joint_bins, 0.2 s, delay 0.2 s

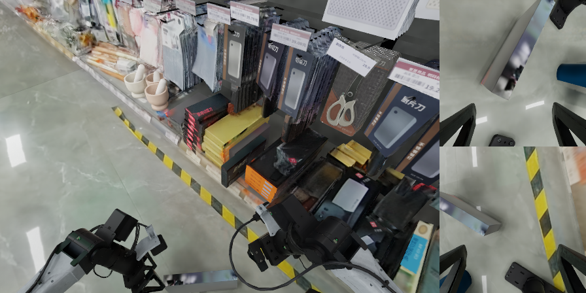R joints 35 55 71 -80 -6 10, 150 -183 240, 30 34 -89, 48 -86 -17, 98. L joints -32 63 55 -69 35 17, 118 124 165, -15 -58 -80, -76 -45 47, 82. Camera -77 -56 886, 68 -4 -73, -8 -100 -2

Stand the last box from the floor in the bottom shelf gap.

127 121 127 130 133 120 255 129 122 119 136 130 147 202
